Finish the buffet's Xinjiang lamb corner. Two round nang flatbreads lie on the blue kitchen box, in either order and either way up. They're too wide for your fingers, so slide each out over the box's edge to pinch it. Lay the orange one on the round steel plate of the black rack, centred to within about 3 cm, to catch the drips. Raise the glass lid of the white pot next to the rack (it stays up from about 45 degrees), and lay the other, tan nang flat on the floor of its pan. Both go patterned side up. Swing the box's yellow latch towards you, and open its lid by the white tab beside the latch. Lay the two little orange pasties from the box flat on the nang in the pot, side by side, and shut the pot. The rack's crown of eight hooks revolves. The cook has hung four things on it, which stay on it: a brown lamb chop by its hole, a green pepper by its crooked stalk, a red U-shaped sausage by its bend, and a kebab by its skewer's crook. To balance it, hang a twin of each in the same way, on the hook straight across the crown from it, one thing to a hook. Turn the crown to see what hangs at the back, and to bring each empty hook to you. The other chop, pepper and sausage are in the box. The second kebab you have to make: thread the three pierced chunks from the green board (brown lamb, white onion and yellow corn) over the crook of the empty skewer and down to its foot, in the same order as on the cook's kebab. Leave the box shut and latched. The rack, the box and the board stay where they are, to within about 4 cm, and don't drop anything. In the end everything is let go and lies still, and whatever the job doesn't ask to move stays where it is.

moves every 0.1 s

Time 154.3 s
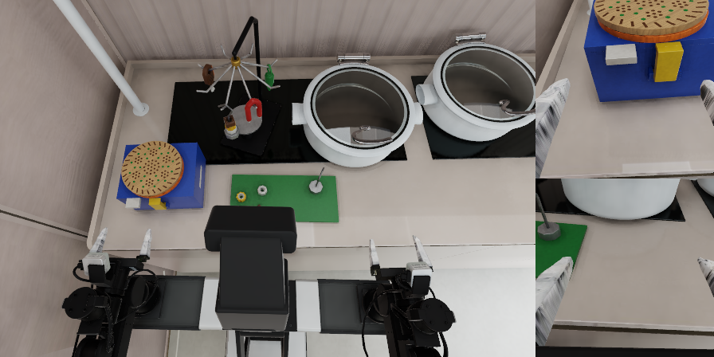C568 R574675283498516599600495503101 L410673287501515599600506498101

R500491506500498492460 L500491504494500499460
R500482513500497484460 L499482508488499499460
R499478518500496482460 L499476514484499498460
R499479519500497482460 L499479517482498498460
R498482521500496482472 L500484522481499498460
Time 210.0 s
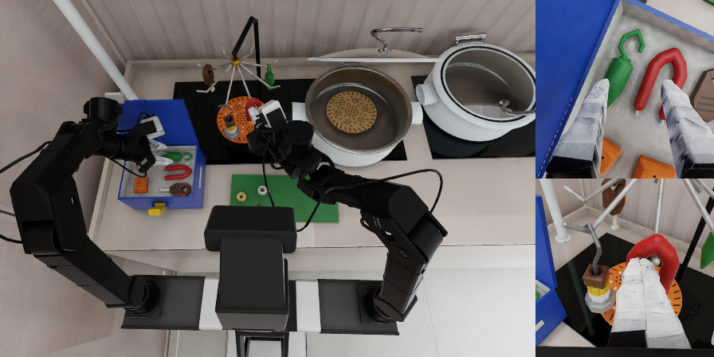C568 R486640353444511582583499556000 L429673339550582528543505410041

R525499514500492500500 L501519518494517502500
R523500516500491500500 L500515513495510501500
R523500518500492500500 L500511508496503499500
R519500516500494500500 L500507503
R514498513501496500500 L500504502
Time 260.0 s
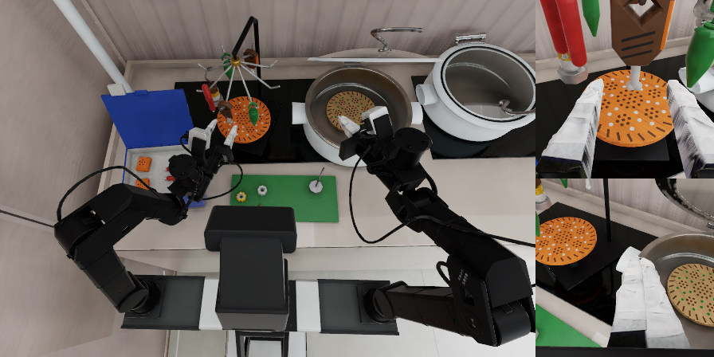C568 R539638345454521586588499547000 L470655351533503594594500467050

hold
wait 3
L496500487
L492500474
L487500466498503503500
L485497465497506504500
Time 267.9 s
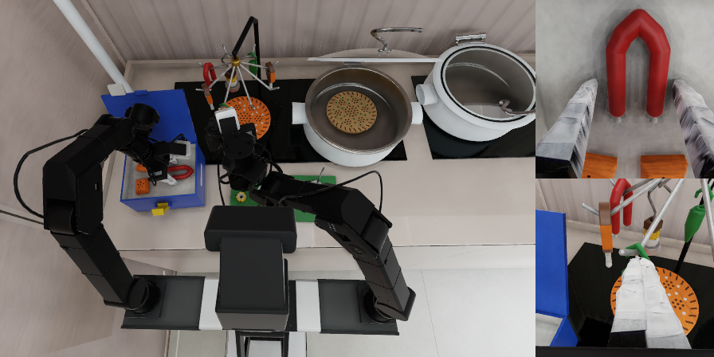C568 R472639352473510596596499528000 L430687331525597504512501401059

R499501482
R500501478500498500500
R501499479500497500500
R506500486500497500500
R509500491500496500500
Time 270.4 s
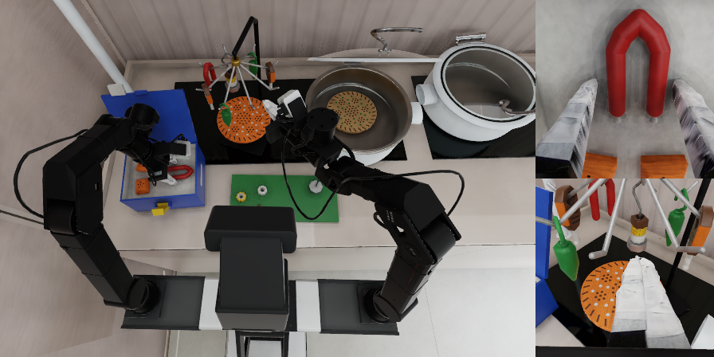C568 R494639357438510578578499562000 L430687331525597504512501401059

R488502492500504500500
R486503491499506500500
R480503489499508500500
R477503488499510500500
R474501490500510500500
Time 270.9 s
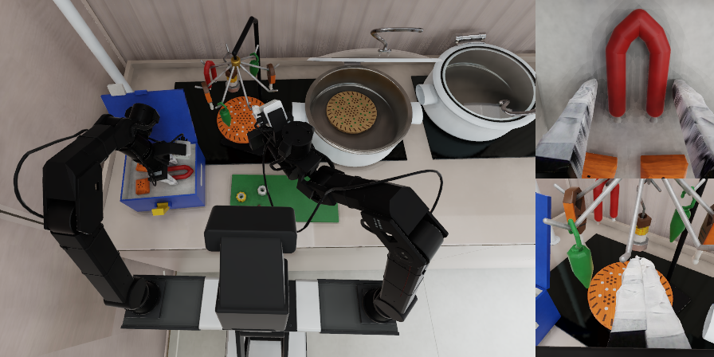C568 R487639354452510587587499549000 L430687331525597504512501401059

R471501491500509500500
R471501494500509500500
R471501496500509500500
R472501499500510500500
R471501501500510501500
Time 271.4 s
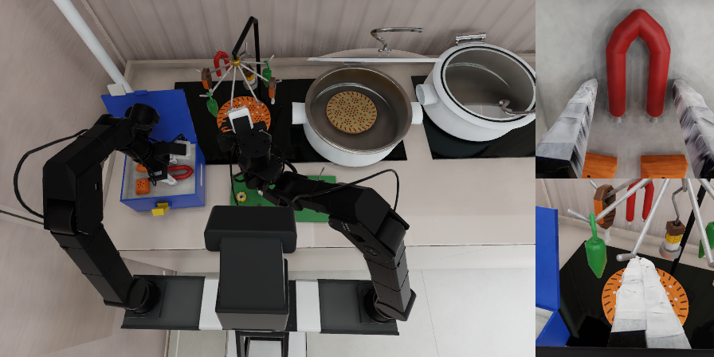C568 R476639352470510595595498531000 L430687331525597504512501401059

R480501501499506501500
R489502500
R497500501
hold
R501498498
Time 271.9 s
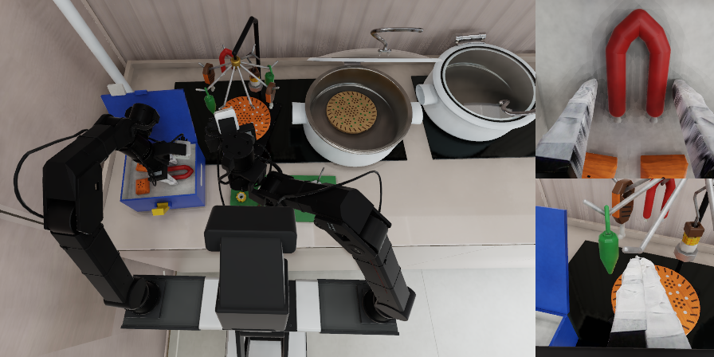C568 R471640352472511595596499528000 L430687331525597504512501401059

R502498495501500501500
R501499489501499500500
R500500486
R499500486499498500500
R499500489
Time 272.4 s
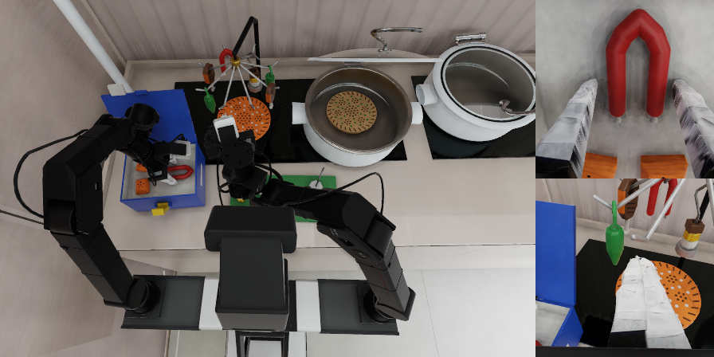C568 R471639347471510595596499529000 L430687331525597504512501401059

R501500492
R501501495
R502501495
R503500494500499500500
R504499492
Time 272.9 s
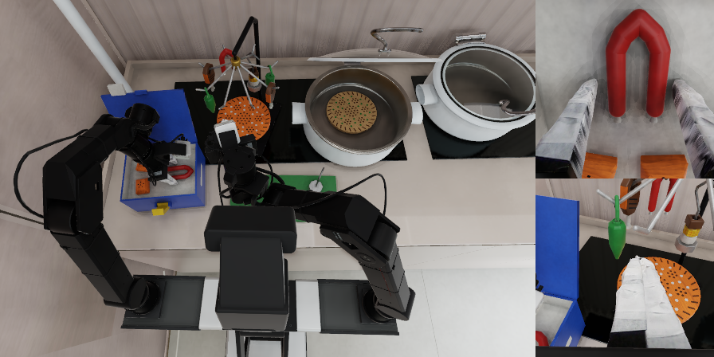C568 R472640344470511595595499530000 L430687331525597504512501401059

R503500494
R501500497
hold
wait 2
R508501499500496500500
R515500498500494500500
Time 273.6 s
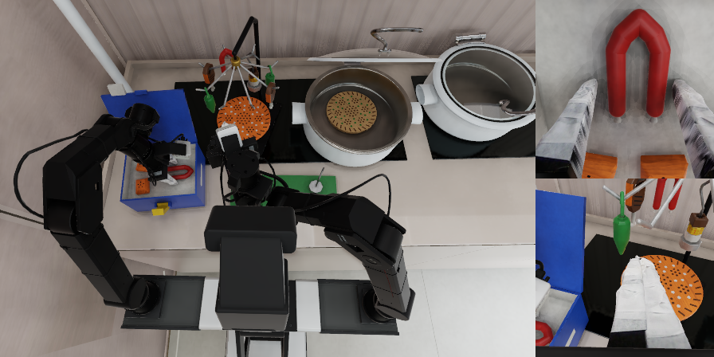C568 R472640342466511593594499535000 L430687331525597504512501401059

R529499500500492500500
R537498502500490500500
R540500507500490500500
R538500510500491500500
R535502512500492499500
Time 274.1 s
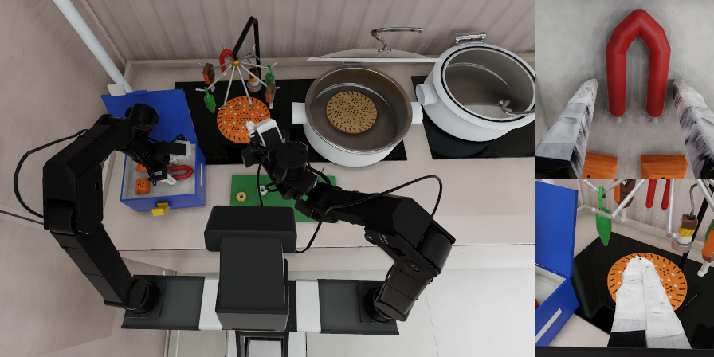C568 R485639343450510586586500551000 L430687331525597504512501401059

R533502513500492499500
R530501515500492500500
R528501517500492500500
R521501516500495499500
R515501514500498499500
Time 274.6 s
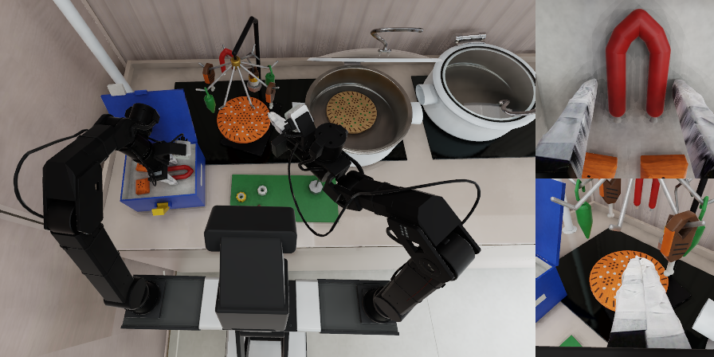C568 R498639349437510577577499563000 L430687331525597504512501401059

R504500512
R498499512500499500500
R491501516
R487502519
R488502515
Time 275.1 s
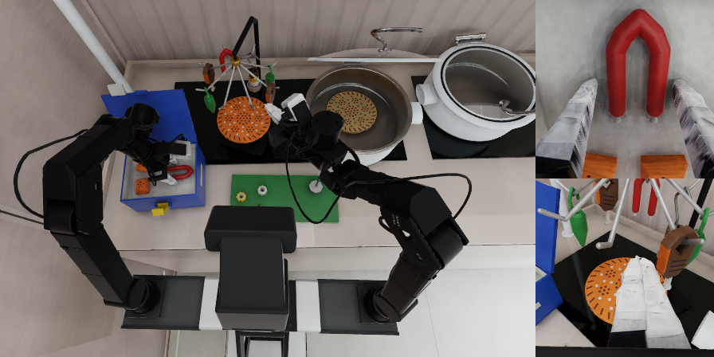C568 R495639355436510576576499565000 L430687331525597504512501401059

R492501510
R496500504
R497500502500501500500
R495501498500504500500
R491501494500505500500
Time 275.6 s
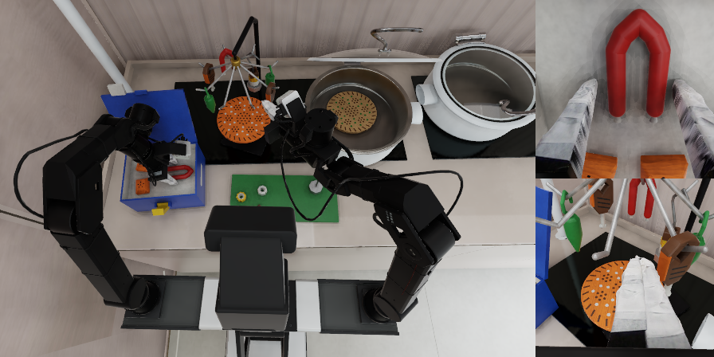C568 R494639357439510579579499561000 L430687331525597504512501401059

R484501490500506500500
R480503490500508500500
R478503490499508500500
R479502490500507500500
R486500493500503500500
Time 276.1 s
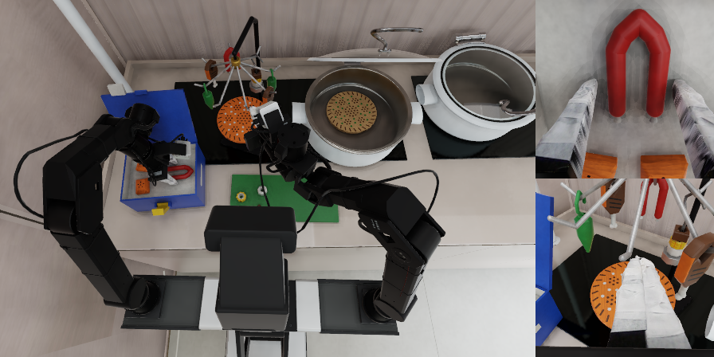C568 R486639353451510587587499549000 L430687331525597504512501401059

R492501497
R498500500
hold
R504501495
R508501490500499500500
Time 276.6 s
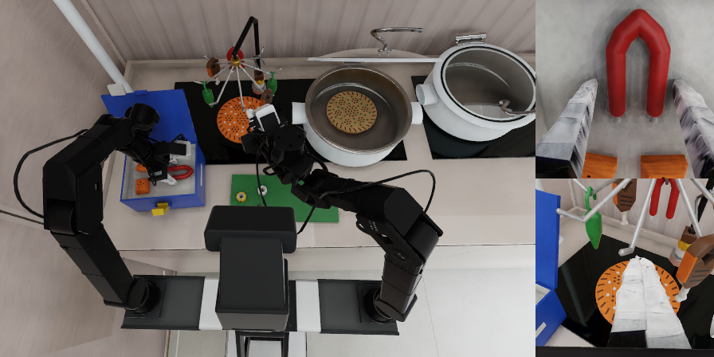C568 R486640351451511586587499550000 L430687331525597504512501401059

R507500491
R506498491
R504500490
R504500490
R504499492500499500500
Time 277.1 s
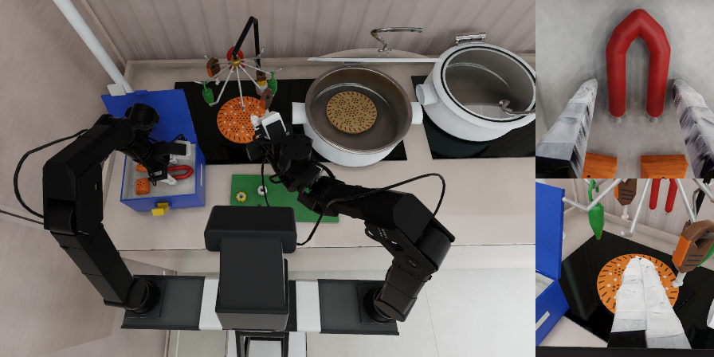C568 R488640347450511586586499550000 L430687331525597504512501401059

R504499492
R504499492
R504499492
R503499495
R501499498
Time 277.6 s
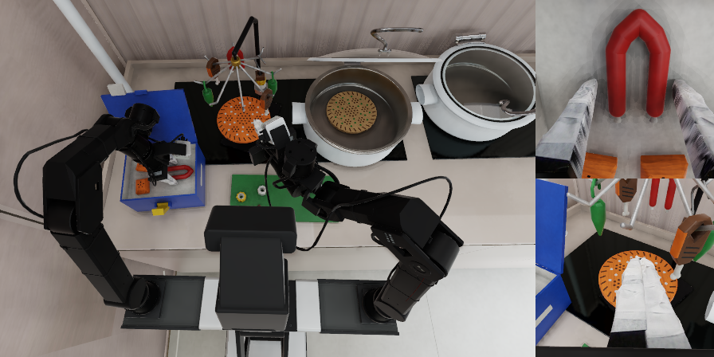C568 R489639344449511586586499551000 L430687331525597504512501401059

R500500499
hold
hold
hold
hold
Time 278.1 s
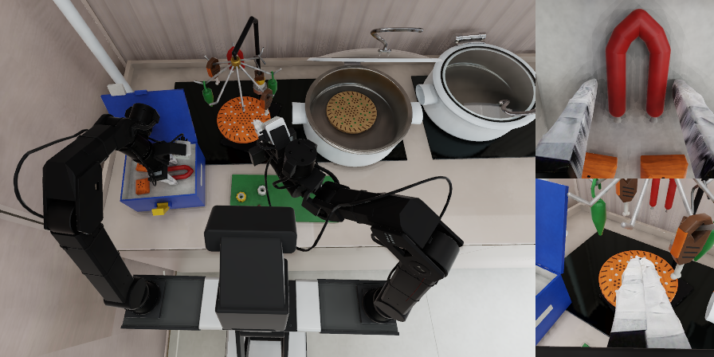C568 R489640344449511586586499551000 L430687331525597504512501401059

hold
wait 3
R509499488500500500532 L500500500500500500473
R517499475499500500532 L500500500500500500473
R517498475499500501523 L500500500500500500483
R518507479497504500505 L500500500500500500489
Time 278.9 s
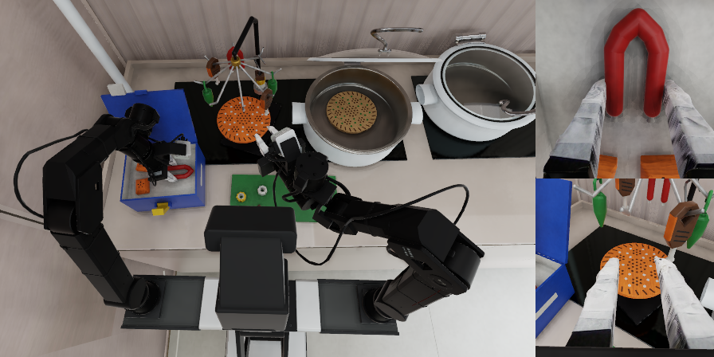C568 R494639337450511586586499551031 L430687331525597504512501401043

R522519481495508498500 L500500500500500500489
R520523480494507497500 L500500500500500500489
R521523481494508497500
R522524482494510497500
R521526483493509497500
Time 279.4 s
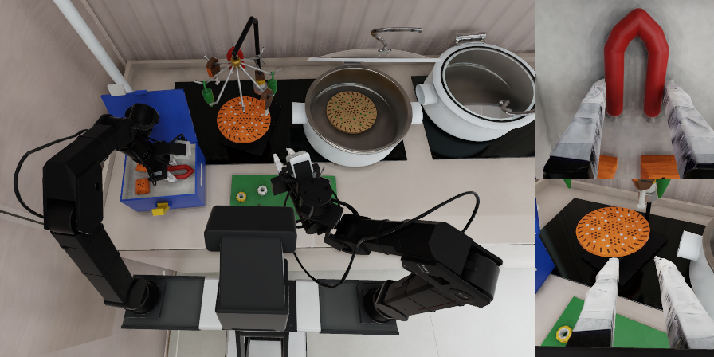C568 R505648329465520592594501535031 L430687331525597504512501401043

R520526483493508497500 L500489500
R522526483493510497500 L500478500
R521525483493509497500 L500472502
R520526484493509497500 L507470504506496498490
R522527485493510497500 L513469503509492495490
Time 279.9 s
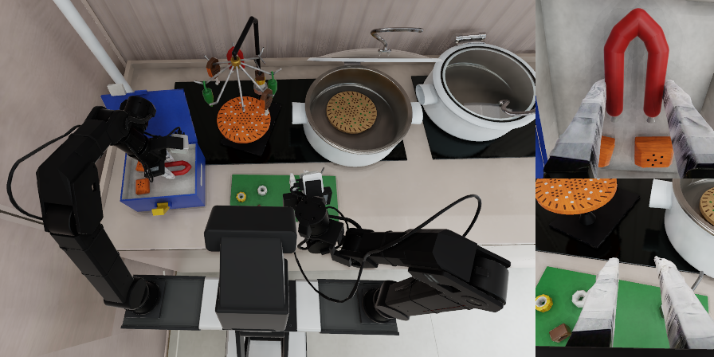C568 R517662320485533593599502516031 L431679331526597505517500401043

R516522488495507497500 L512473501509494495490
R514522490495507497500 L515477500511492494490
R516524490494510498500 L519481501512488493490
R516528491494511497500 L523481498513489492490
R513529493494510497500 L523480497514489492490
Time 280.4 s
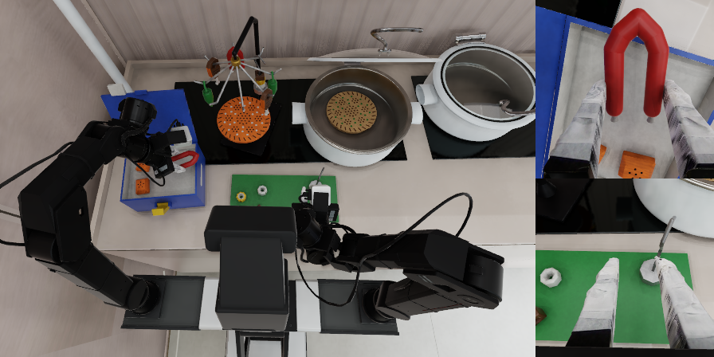C568 R526674315501542591600502498031 L439672333533591526538513408043

R511530497494510498500 L522480496515489491490
R509530501495511498500 L522480496515489491490
R508531506495512498500 L522480496514489492490
R508533509495513498500 L524480496514489492490
R507527514497508498500 L524481495514489491490
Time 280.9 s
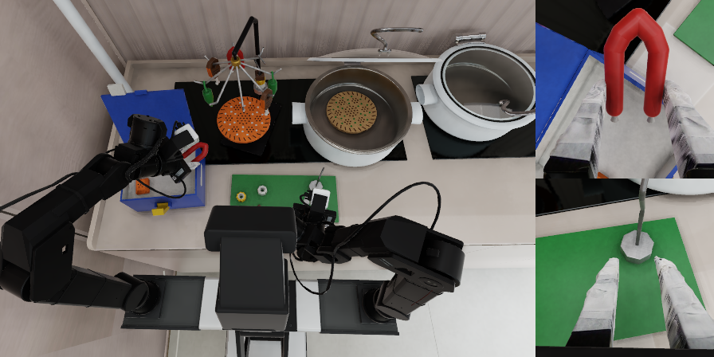C568 R530688316518549585598500479031 L449665334534577553561524425043

R505520518498504498500 L525482495514490491490
R505510512 L525482495514490491490
R503505504 L526482495513490491490
R501502500 L526484494513490491490
R501502500 L525485495512490491490
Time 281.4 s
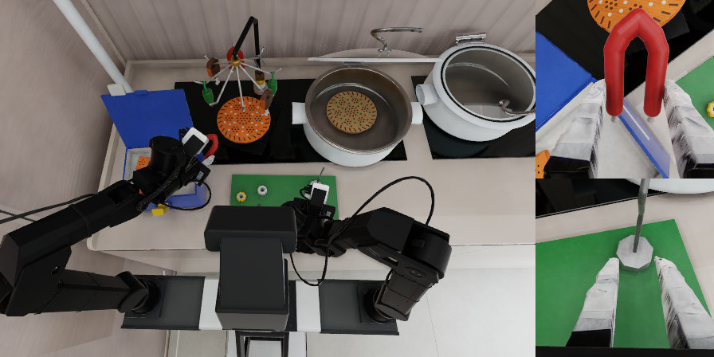C568 R531691320521550584597500476031 L458658334529558576581528448043

L525487495511491492490
L525487496511491492490
L526489496511491492490
L526492496510490493490
L527493497510490493490
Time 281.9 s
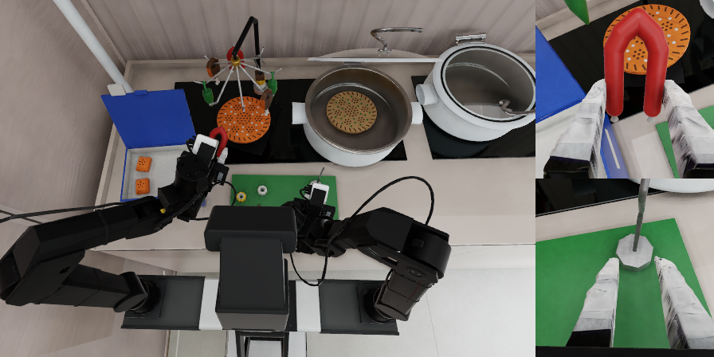C568 R531692320521550584597500476031 L467650333517537591594523473043

L528493498510490493490
L528493498511490493490
L529493498511489493490
L528493498510489492490
L527495499509491493490
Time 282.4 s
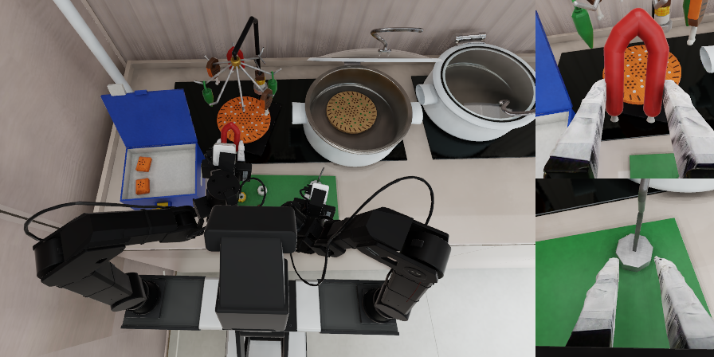C568 R531692320521550584597499476031 L476644333500518598599512498043

L523496500508492495490
L521498500507492495490
L518498501506493496490
L516499503505494497490
L513499506505495497490
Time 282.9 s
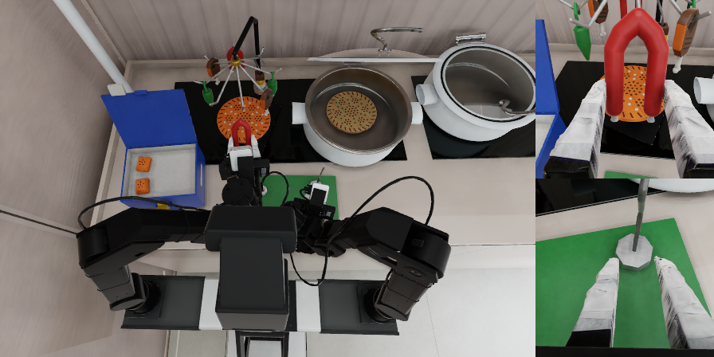C568 R531692320521550584597499476031 L483641333487507599599504513043

L511498509505495496490
L507501511503497497490
L503503512
L499501512
L497498511
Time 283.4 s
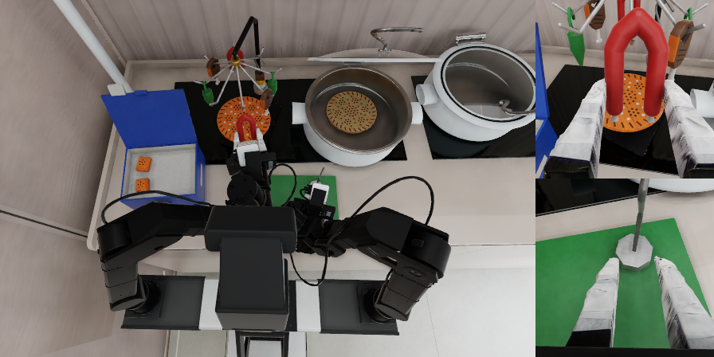C568 R531692320521550584597499476031 L486641337484504599599500516043

L497497511
L497497510
L497497510501498499490
L498498507
L499499505
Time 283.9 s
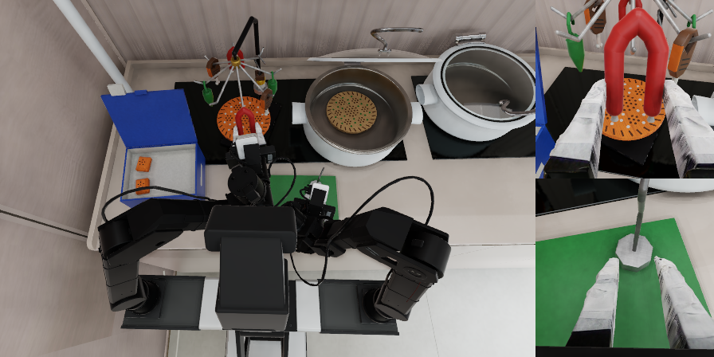C568 R531692320521550584597499476031 L485640341483504598599500517043

L499499503
L499499502
L499499502
L499499502
L499498501
hold
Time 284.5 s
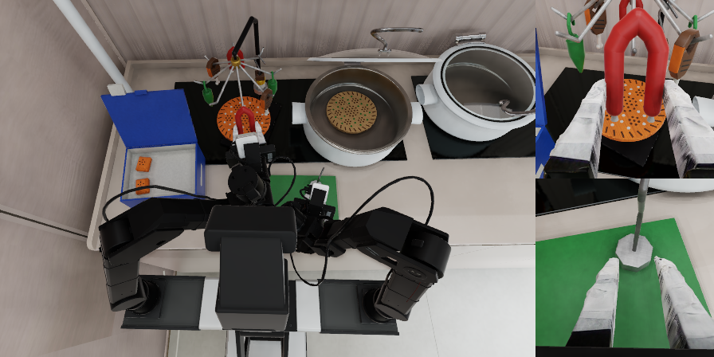C568 R531692320521550584597499476031 L485640341483503598598500517043

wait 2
R502502511 L498502507
R505504522 L497504513
R508503525 L495507517
R508501523 L495509517
R504500514 L496510515
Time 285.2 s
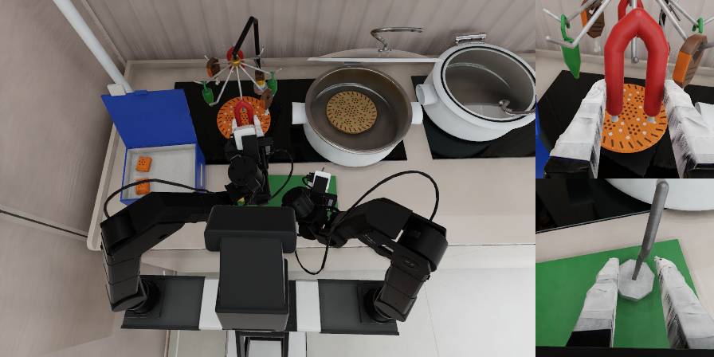C568 R534693328521550584597499476031 L484642347483503599599499517043

R501499506 L496510513
R499499501 L497510512
R498499501 L498510511
R498499500 L499508508
R498499500 L499507506
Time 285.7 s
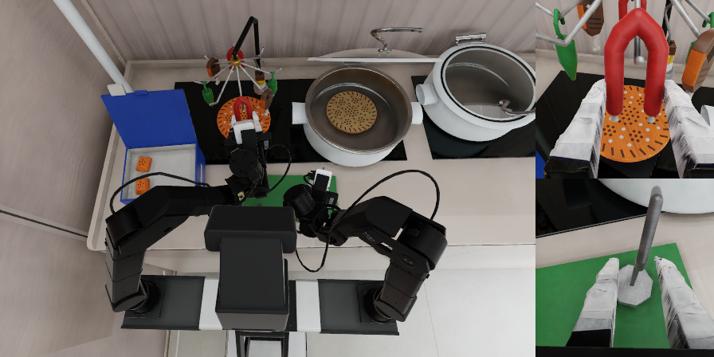C568 R534693329522550584597499476031 L483645352483503598598499517043

L499506505
L499505503
L500505502
L501507500
L500509499
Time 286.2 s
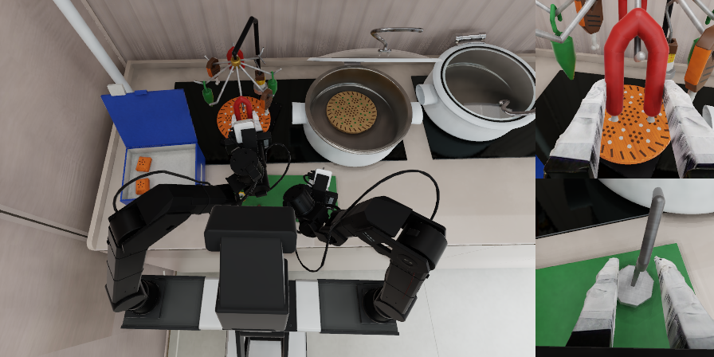C568 R534693329521550584597499476031 L483646353483503598598499517043

L500509498
L500507499
L501505499
L501503499
L500503499
L500503499
L500503499
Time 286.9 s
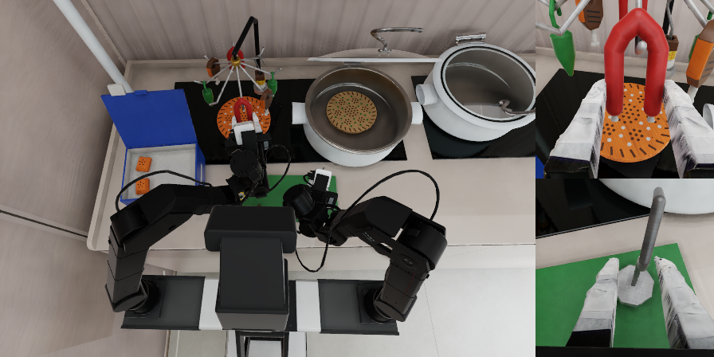C568 R534693329521550584597499476031 L483648353483503598598499517043

L500503499
L501502500
hold
hold
R500500500500500500469 L500501500499500501517
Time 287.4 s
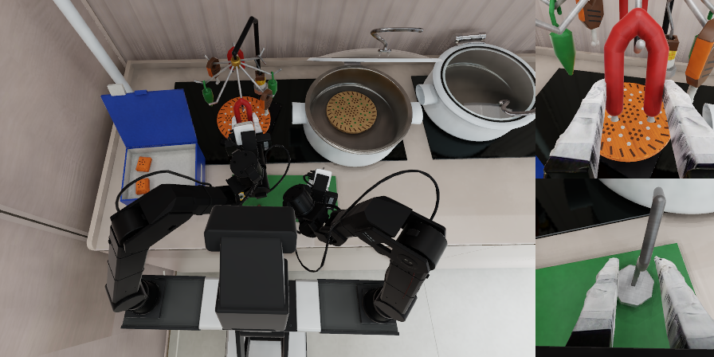C568 R534693329521550584597499476031 L483648352483503598598498517043

R500500500500499500469 L500501500499500501517
R500500500500500500482 L500499500500500500512
L500498500
hold
hold
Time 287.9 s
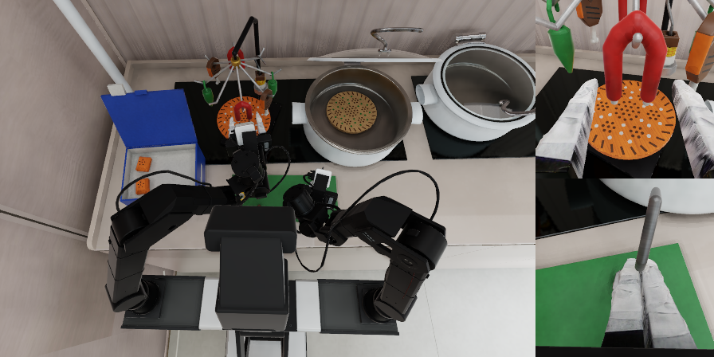C568 R534693329521550584597500476005 L483649352483504598599500517058

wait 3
L502499487
L505499474
R500495500500498500497 L506500467
R500490500500496500497 L504499467499502499500
R500491501501492501497 L495501474497502499500
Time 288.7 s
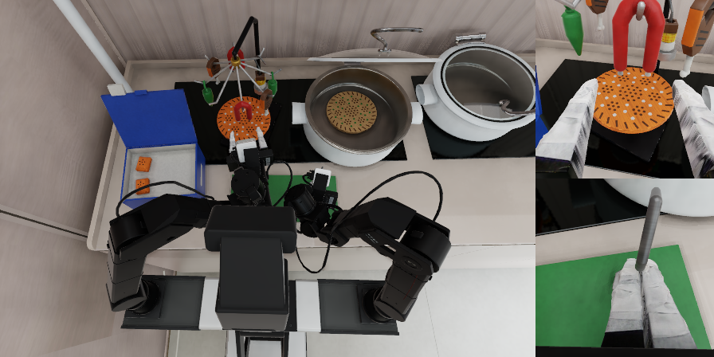C568 R533692329517551585598498481005 L483650342482505598598500518058

R500494501501488502497 L489501480495502499500
R502498500501485501497 L483500487494501499500
R503498500501484501497 L481497492495500499500
R503498500501484502497 L480497494496500499500
R504497500501484502497 L479499495495500498500
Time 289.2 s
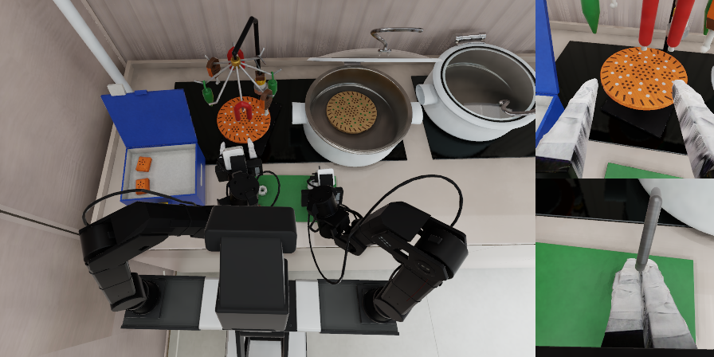C568 R532691329491551586599499511005 L477653337484515598599500516058

R504497501501484501497 L477502495494500498500
R504497501501485501497 L476501495494500499500
R503497501501486501497 L473501494494500499500
R503496501501486501497 L471502494493500498500
R503496501501486501497 L466504493491500498500
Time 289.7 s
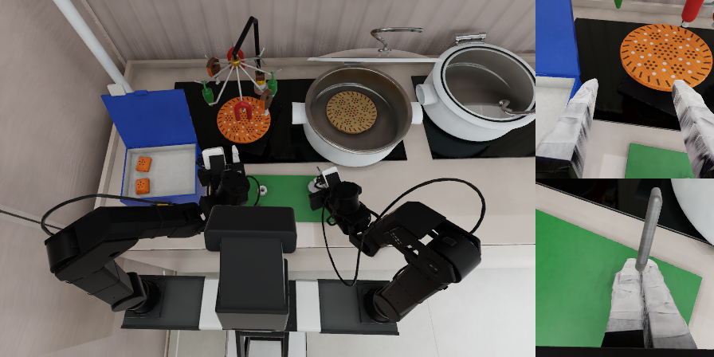C568 R531692329466551579592499540005 L467657334486528595599501515058

R503496502501487501497 L462505492490500498500
R503496502501489501497 L459505491490499498500
R503496502501490501497 L458505491490499497500
R502496502502491501497 L461505491491499497500
R501495503502491501497 L460505491491498497500
